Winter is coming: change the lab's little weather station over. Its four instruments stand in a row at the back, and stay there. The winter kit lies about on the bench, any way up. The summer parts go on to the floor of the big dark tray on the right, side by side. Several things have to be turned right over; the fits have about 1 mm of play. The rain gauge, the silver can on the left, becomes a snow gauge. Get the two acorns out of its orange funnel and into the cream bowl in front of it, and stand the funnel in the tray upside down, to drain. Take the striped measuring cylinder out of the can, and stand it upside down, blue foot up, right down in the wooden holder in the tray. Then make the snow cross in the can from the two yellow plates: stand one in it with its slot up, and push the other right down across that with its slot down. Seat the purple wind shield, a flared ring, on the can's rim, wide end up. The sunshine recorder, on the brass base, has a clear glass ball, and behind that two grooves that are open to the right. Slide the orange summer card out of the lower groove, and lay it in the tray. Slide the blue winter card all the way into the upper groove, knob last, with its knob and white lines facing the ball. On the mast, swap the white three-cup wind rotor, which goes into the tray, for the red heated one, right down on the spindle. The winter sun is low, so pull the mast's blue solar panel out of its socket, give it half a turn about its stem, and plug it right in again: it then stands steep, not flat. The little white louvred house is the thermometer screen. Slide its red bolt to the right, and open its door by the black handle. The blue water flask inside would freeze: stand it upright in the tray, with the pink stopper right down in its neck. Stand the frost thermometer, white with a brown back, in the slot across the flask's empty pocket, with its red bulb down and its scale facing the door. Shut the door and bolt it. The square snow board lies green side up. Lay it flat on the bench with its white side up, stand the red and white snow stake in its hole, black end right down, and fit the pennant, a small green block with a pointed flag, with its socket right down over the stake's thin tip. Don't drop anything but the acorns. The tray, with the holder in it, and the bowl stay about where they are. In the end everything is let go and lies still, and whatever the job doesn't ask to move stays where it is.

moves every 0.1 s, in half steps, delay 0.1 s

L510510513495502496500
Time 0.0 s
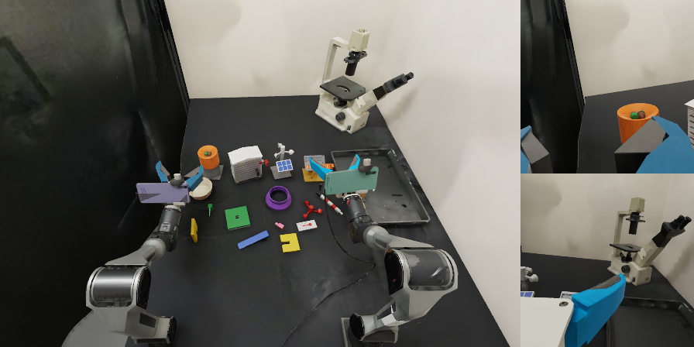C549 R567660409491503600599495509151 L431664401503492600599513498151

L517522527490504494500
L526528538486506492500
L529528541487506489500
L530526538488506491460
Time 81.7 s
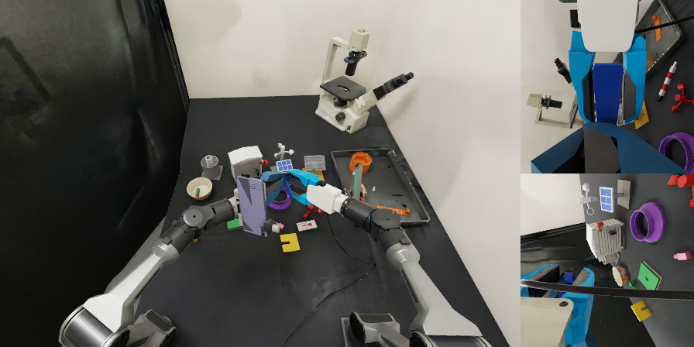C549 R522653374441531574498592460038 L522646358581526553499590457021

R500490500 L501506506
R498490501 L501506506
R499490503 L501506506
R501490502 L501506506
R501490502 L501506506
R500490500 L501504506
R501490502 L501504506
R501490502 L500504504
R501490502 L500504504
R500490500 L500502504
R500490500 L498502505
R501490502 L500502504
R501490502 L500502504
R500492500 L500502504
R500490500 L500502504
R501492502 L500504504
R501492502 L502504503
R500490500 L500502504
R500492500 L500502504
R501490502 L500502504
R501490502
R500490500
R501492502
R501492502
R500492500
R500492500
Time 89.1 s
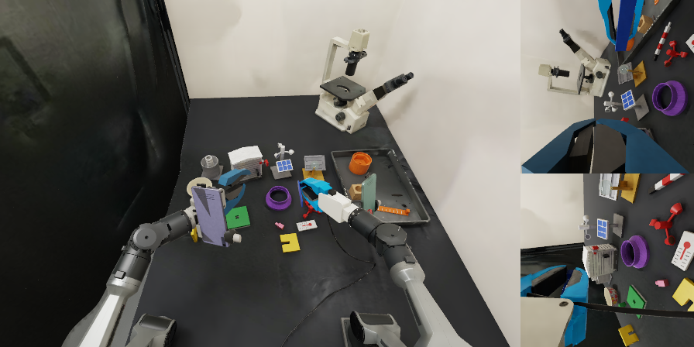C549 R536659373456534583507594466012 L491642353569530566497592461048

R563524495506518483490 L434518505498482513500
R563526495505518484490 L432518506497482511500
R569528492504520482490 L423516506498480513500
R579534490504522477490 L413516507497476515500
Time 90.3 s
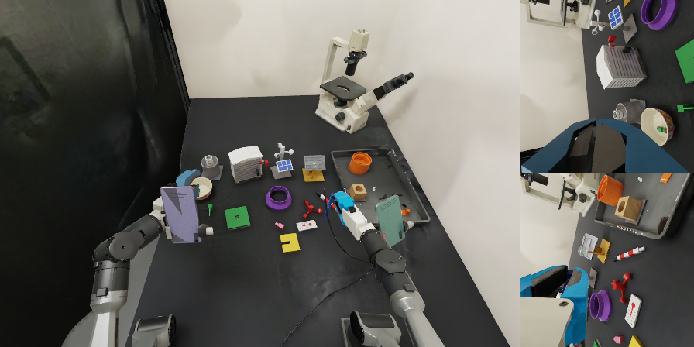C549 R567673370494538592526590465012 L456647358536543583493590456048

R582538480493520472490 L423506501497476511500
R583538477491520471490 L431504499496480509500
R580538476489518472490 L439504497498482508500
R581540473487520473490 L454504496497486506500
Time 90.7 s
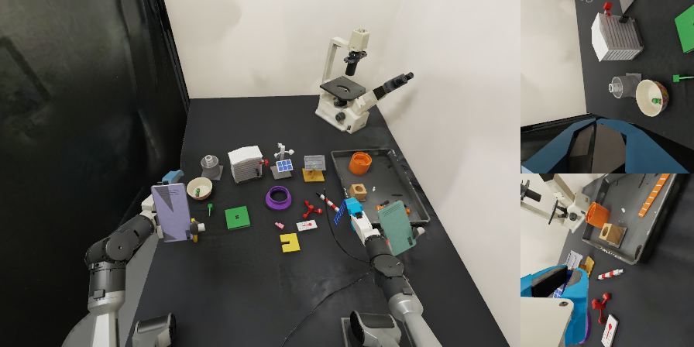C549 R580678367509541591535584459012 L444648359524546585493589454048

R582544471484520472490 L464504497497488504500
R578546471483518473490 L470502496497490504500
R577548466480518472490 L477502496499494503500
R576548465478518473490 L485502497
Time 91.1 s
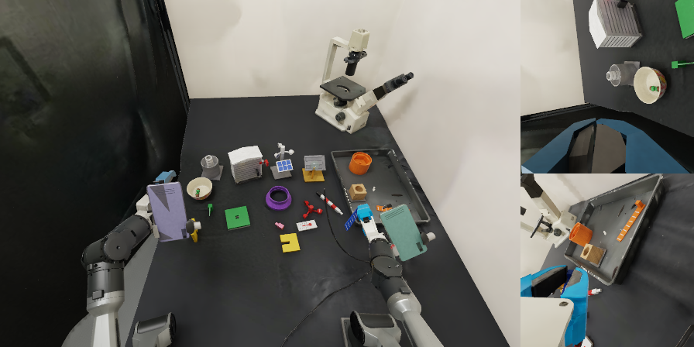C549 R593683363525544586542575449012 L440648359519547586493588453048

R570544466479516475490 L489502497
R573542462479516475490 L495502496
R575542458476516472490 L495502496
R566538463477514476490 L495502496
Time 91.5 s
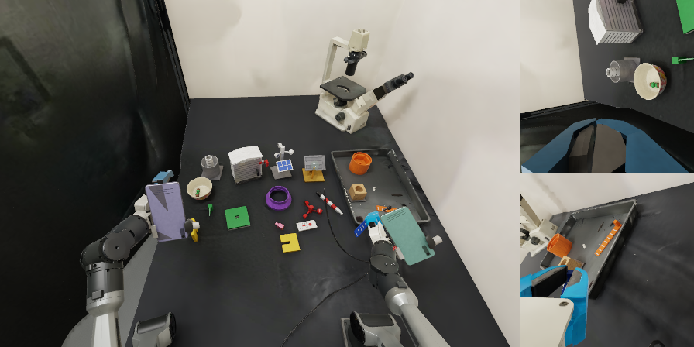C549 R603689359537548579545566439012 L439648359517548586493588453048

R569534459476514472490 L495502496
R573534455473516472490 L498502497
R565526460477512474490 L498502497
R566524459474512473490 L498502497
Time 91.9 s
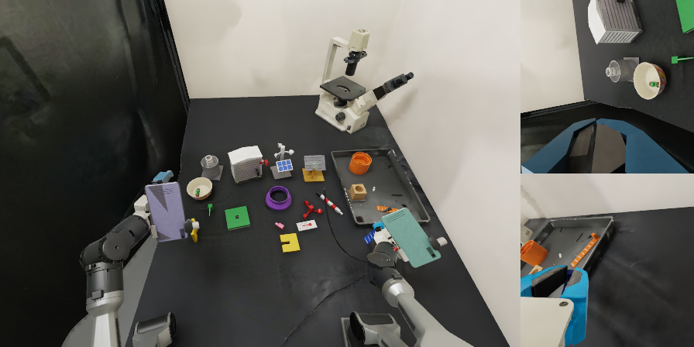C549 R614694354550552569546552428012 L438648359517548586493588453048

R571524454470514471490 L498502497
R563518461474512473490 L498502497
R569510459475512471490 L498502497
R573510459471512468490 L498502497
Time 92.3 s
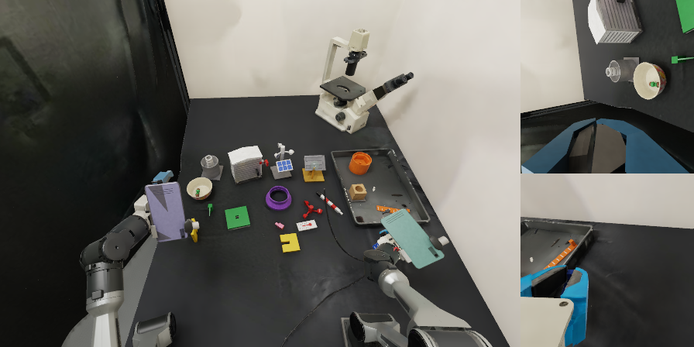C549 R624699347563554556546533417012 L438648359517548586493588453048

R559504470477510476490 L498502497
R557502471477510476490 L498502497
R558504472475510475490 L498502497
R547504478479506479490
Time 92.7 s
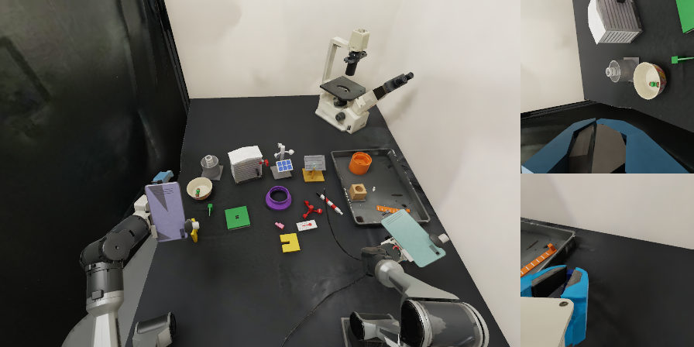C549 R633702341572553545543516411012 L438648359517548586493588453048

R541510484480504481490 L498502497
R536516487482504485490 L498502497
R529512491486502487490 L498502497
R519512494493502492490
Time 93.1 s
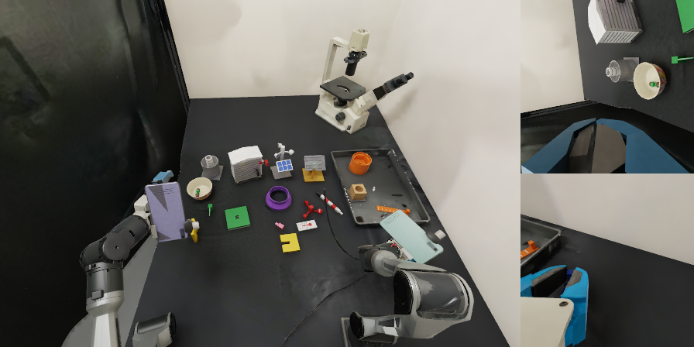C549 R638705339577552537542503409012 L438648359517548586493588453048

R514514497496500493490
R511516496
R510512494
R510510490
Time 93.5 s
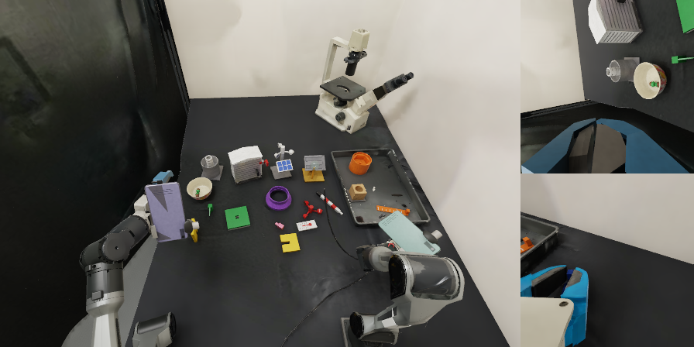C549 R639708339578551536541501409012 L438648358517547586493588453048

R509512488
R509512488
R509512488
R508510489
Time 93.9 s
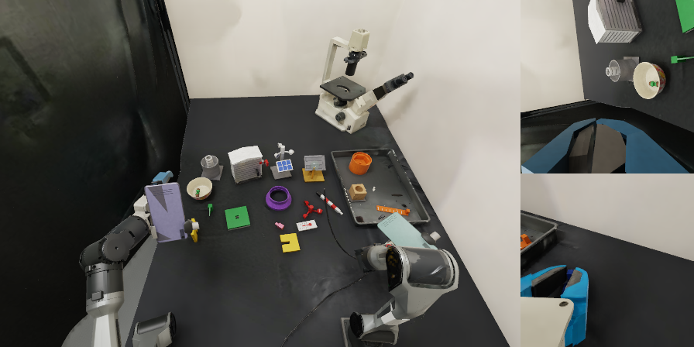C549 R640711339578551536541501409012 L438648358517548586493588453048

R508506489
R507504487
R504504486
R504504486
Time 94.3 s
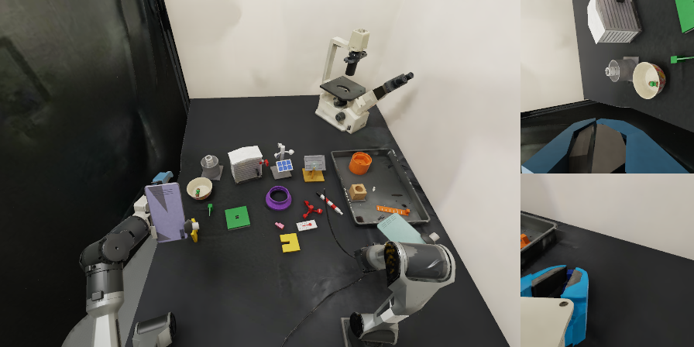C549 R640711340579550536541501409012 L438649358517548586493588453048

R504504486
R504504486
R504504486
R504504486
R503502489
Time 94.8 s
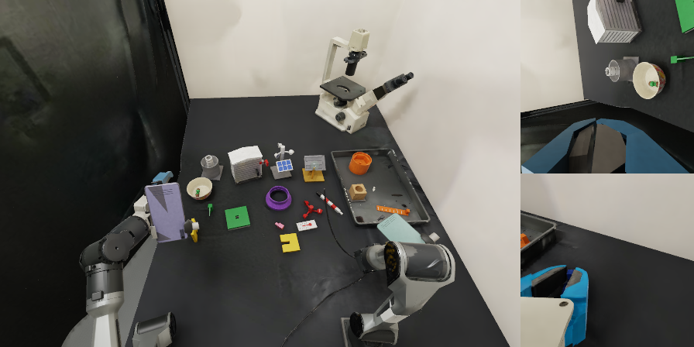C549 R640711339579550536541501409012 L438649358517548586493588453048

R503502489
R503502489
R503504489
R503504489
R503504489
R504502491
R504502491
R504504491
R502502492
R502502492
R502502492
R502502492
R502504492
R502502492
R503502494
R502502495
R502502495
R502502495
R502502495
R502502495
R502502495
R502502495
R500502496
R500502496
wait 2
R499502498498500501527
R499504498498500501527
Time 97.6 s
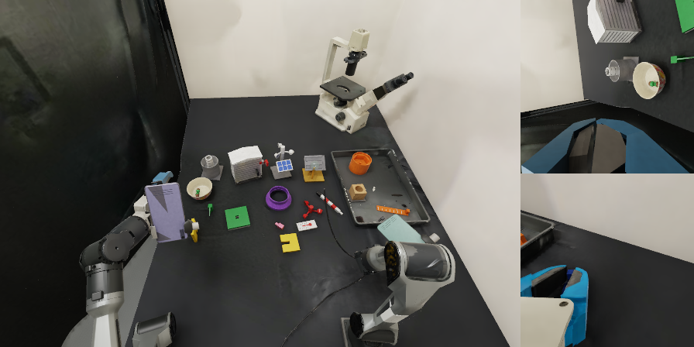C549 R641711338579549536541499409012 L438649358517548586493588453048

R490498499501500502519
R482492496
R474486494
R469480494
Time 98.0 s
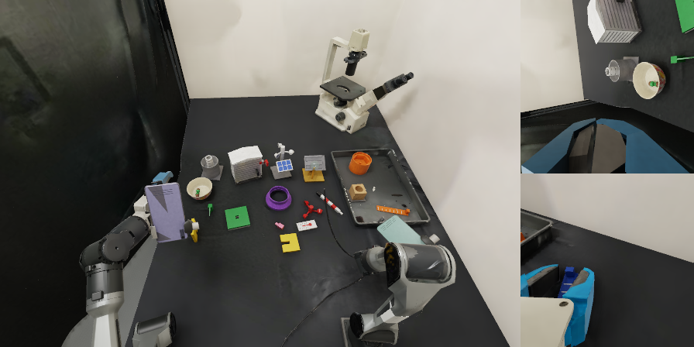C549 R640711337579550535541498409038 L438649358517548586493588453048

R479482496
R484482495
R485480497
R485480497
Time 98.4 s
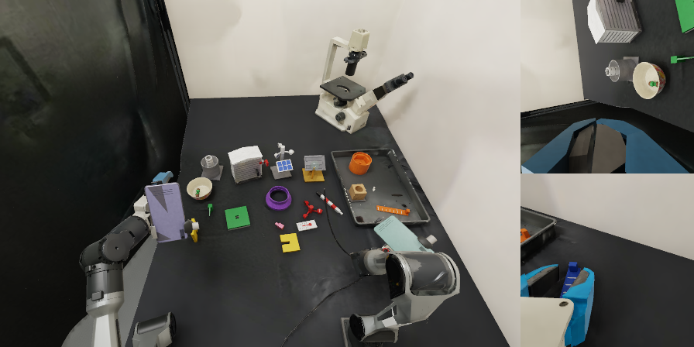C549 R636710336579551535541499409038 L438649358517548586493588453048

R485480497
R490484499
R490484499
R489482497
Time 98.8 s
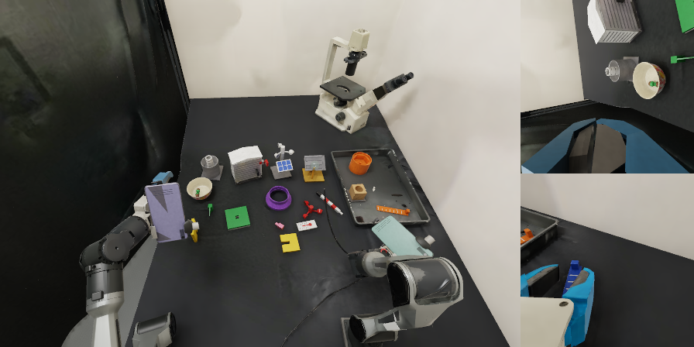C549 R634709335579551535541499409038 L438649358517548586493588453048

R487482498
R493484499
R497488502
R499490503
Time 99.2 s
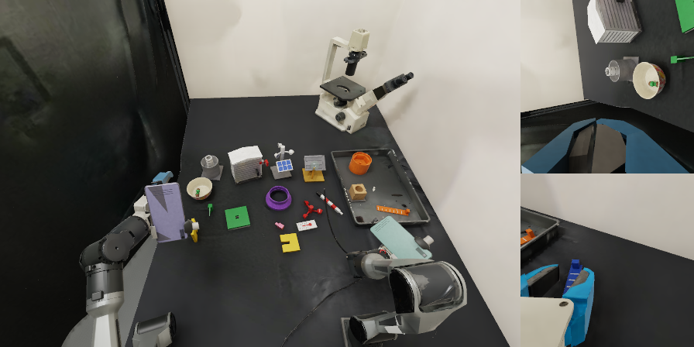C549 R632707334579551535541499409038 L438649358517548586493588453048

R498490505
R498490505
R498490505
R498490505
R498490505
R498492505
R499494503
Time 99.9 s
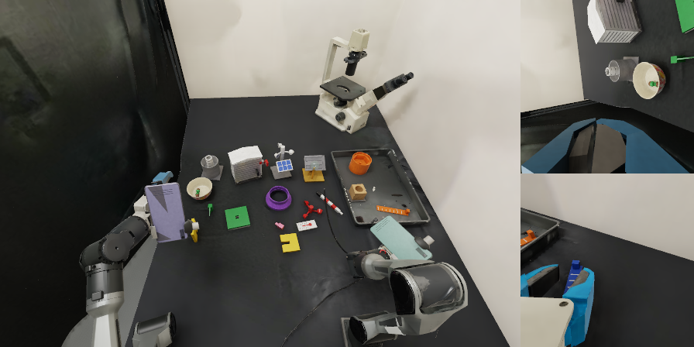C549 R632707334579550535541499409038 L438649358517548586493588453048

R499496503
R499496503
R499498503
R500498504
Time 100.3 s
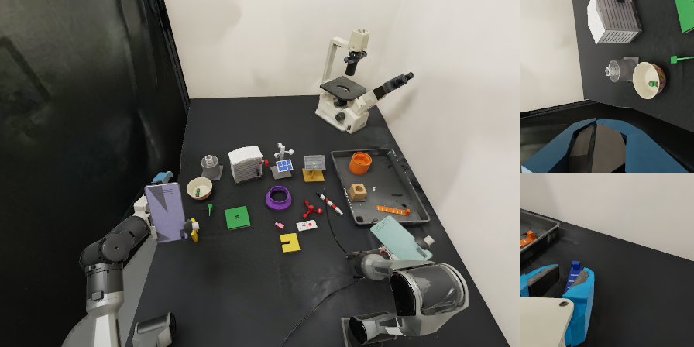C549 R632706334579550535541499409038 L438649358517548586493588453048

R499498503
R499498503
R500498504
R500498504
R499498503
R497498504
R490496503497494502500
R480494502495486503500
R478500510489476504500
R476510515483468507500
R476510527480462504500
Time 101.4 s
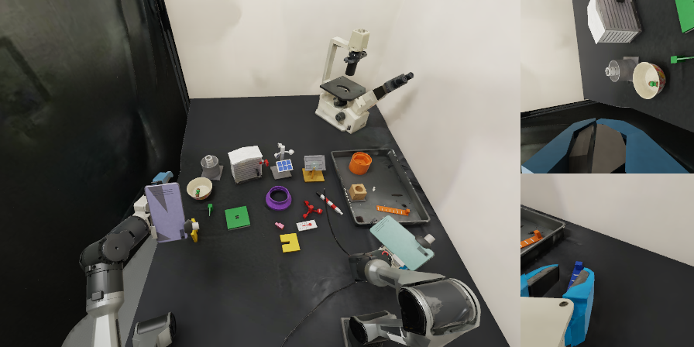C549 R631704334577551539546498411038 L438649358517548586493588453048

R478506535478456501500
R480500538477452495500
R480496538477452492500
R481494536475452489500
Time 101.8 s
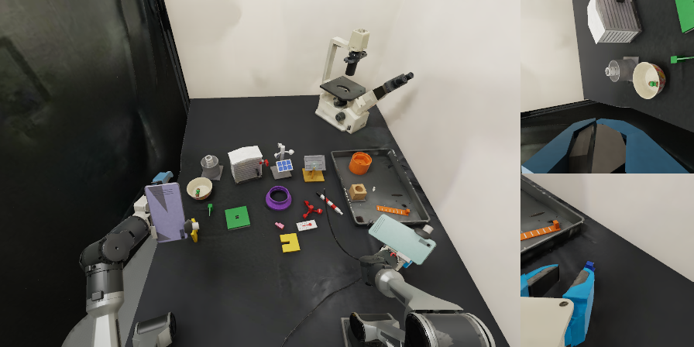C549 R628705338566557549565488425038 L438649358517548586493588453048

R483490532476454486500
R485488531477454483500
R488484532477456483500
R487482530476456481500
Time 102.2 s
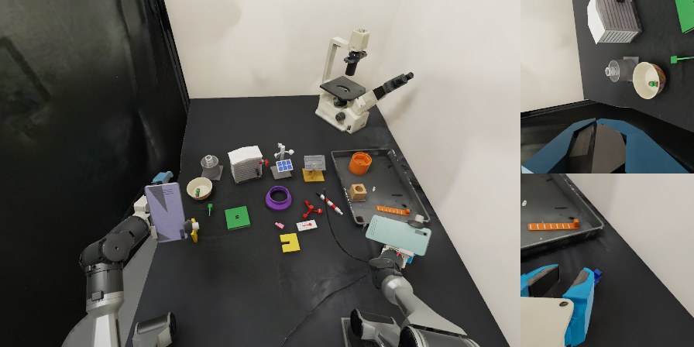C549 R626705342558559556580474445038 L438649358517548586493588453048

R489480529478456480500
R489480526477458479500
R491480525477458479500
R495480523476458477500
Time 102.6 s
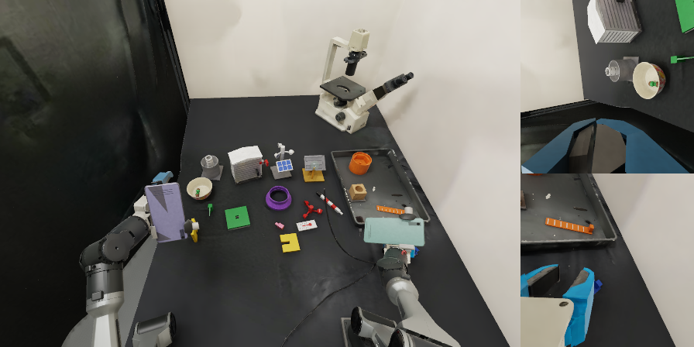C549 R625703344552561560586462465038 L438649358517548586493588453048

R496482521476460477500
R495484519474460478500
R495484516474460478500
R496484514474460478500
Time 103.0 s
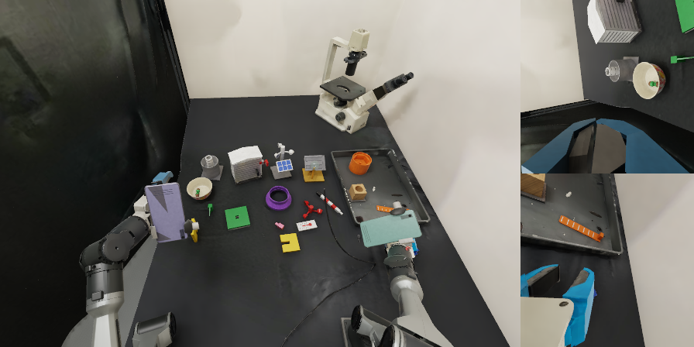C549 R624702346545565562585447493038 L438649358517548586493588453048

R497486511472460479500
R499488510472460479500
R499490507472460479500
R500494504470460480500
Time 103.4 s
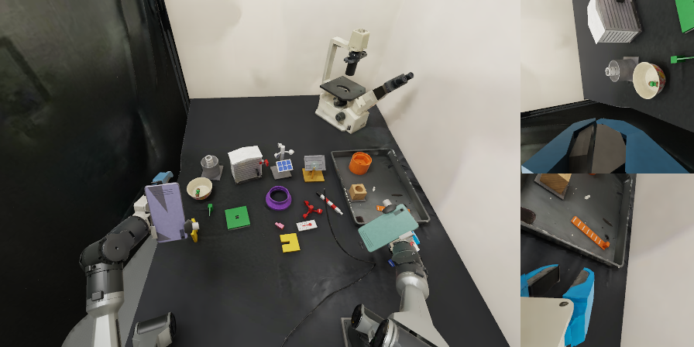C549 R624700347540568562578440515038 L438649358517548586493588453048

R501500502469460481500
R500502500469460481500
R501502497469460481500
R502504495468460483500
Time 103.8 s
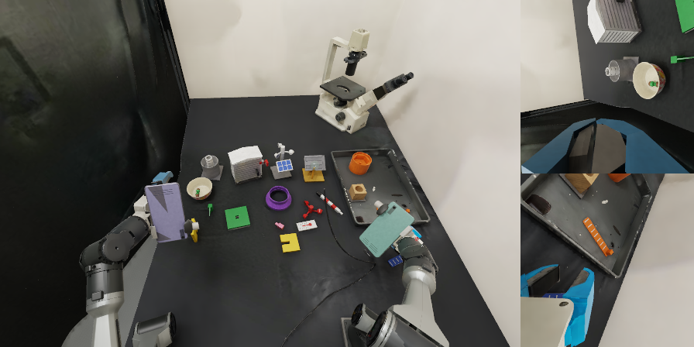C549 R624699348535573559564435542038 L438649358517548586493588453048

R503504494468460483500
R504504491468460483500
R505504488469460485500
R505506488469460485500
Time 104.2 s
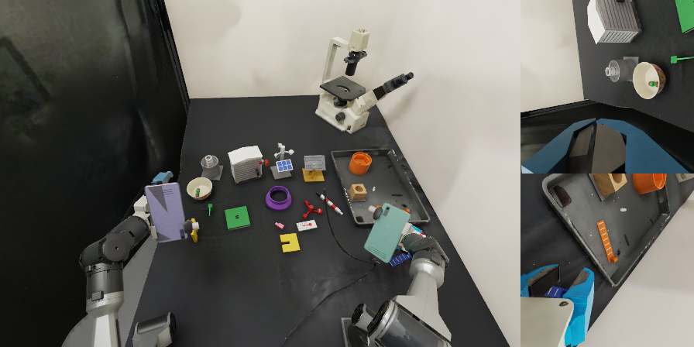C549 R624699347530579554546439564038 L438649358517548586493588453048

R507506487467460486500
R507506484467460486500
R508504482467462486500
R510506481467462486500
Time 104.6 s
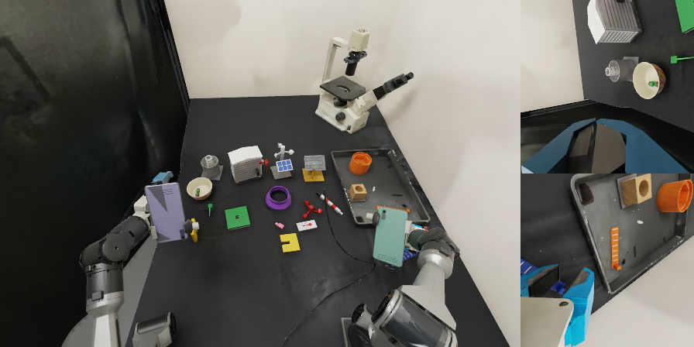C549 R625699345526585547525447581038 L438649358517548586493588453048

R510506481466460489500
R510506481466460489500
R510504481466460489500
R512504477466460489500
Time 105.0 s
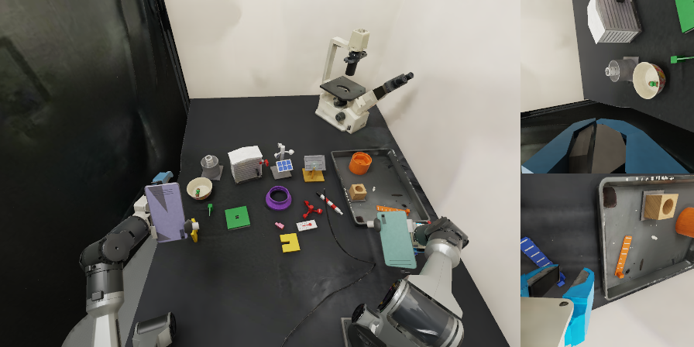C549 R626700343523590538503460592038 L438649358517548586493588453048

R515504478464460488500
R517506477464460488500
R519506476465462490500
R521508477466464492500
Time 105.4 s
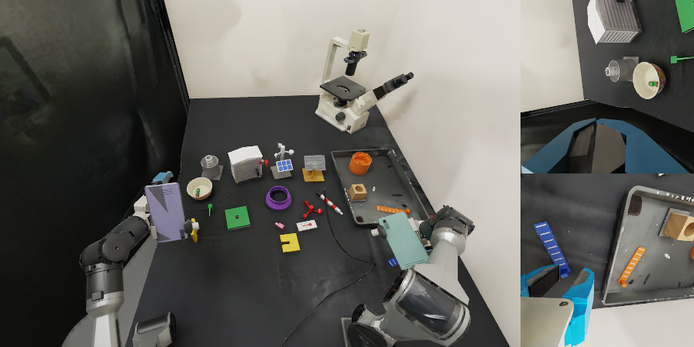C549 R629700340522594527481477596038 L438649358517548586493588453048

R522508481467466491500
R515506485477478495500
R514508488482484496500
R513510490483486498500
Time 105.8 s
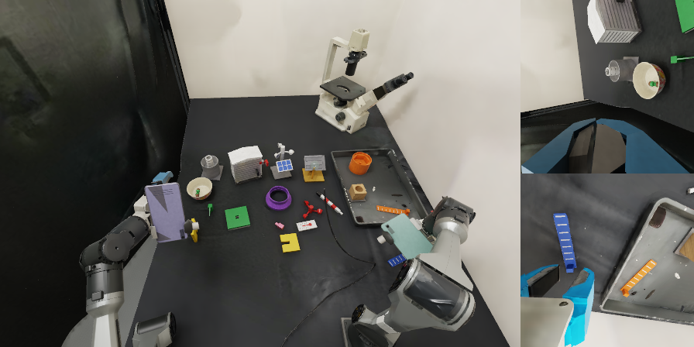C549 R632701337523596517466491593038 L438649358517548586493588453048

R511512491485486497500
R511512491487490498500
R510514494490492499500
R510512497491494500500
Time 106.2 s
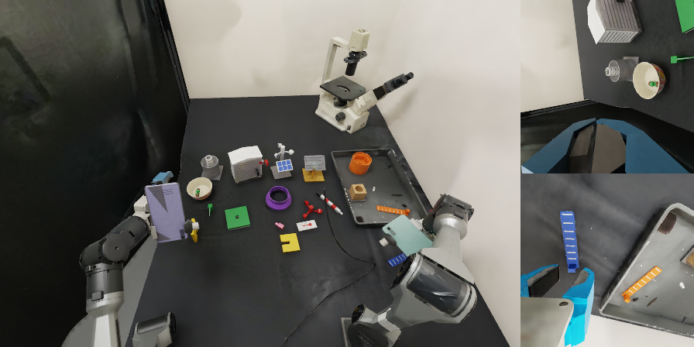C549 R634703337523596513460497592038 L438649358517548586493588453048

R508508498493496499500
R508502498
R505500497
R505500497
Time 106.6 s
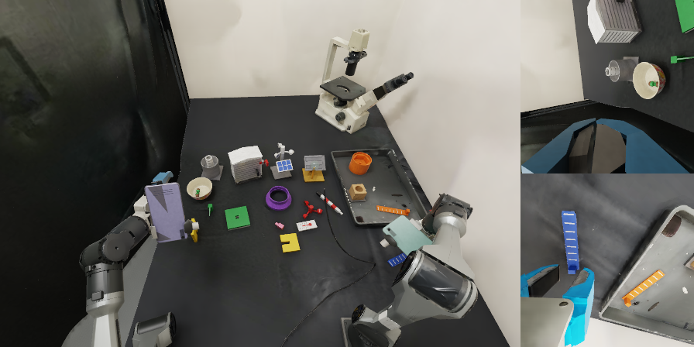C549 R634704337522597511458499591038 L438649358517548586493588453048

R505500497
R505498497
R505498497
R505500497
R505500497
R505500497
R505500497
R505498497
R503500496
R500500496
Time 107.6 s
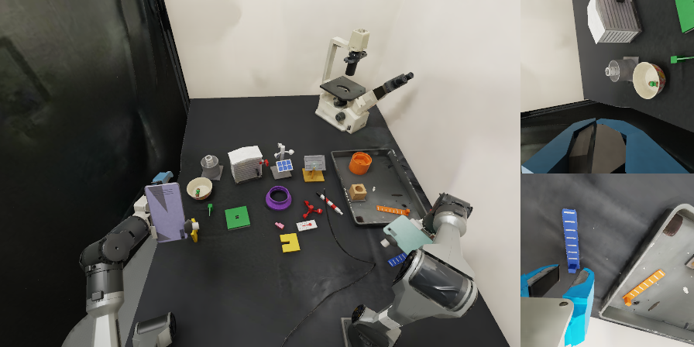C549 R635704337523597511458500591038 L438649358517548586493588453048

R500500496
R498500497
R508514493
R517524493498504501500
R515522494
R517526493
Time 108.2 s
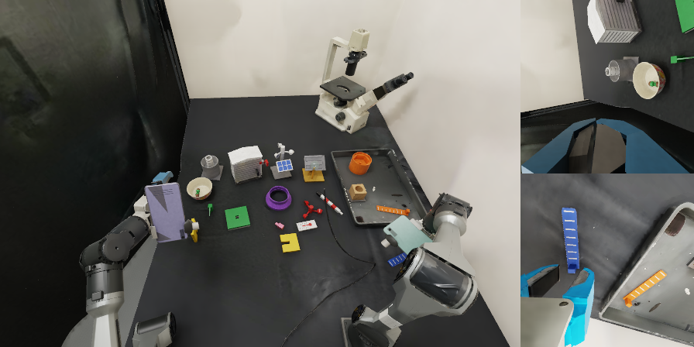C549 R636706337523597511458500591038 L438649358517548586493588453048

R516526491
R514526492497502499500
R512524493
R509522495
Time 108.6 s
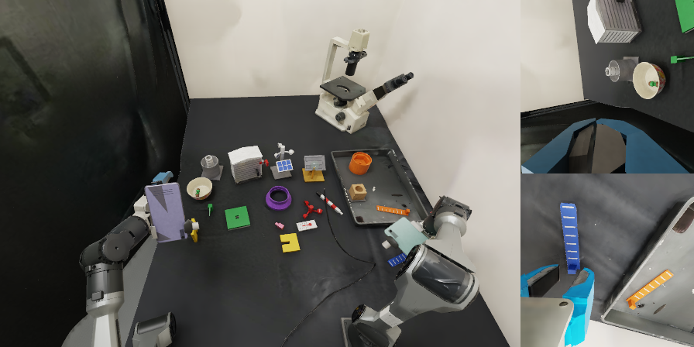C549 R638709337523597510459500591038 L438649358517548586493588453048

R507522496
R506520494
R506520494
R506520494
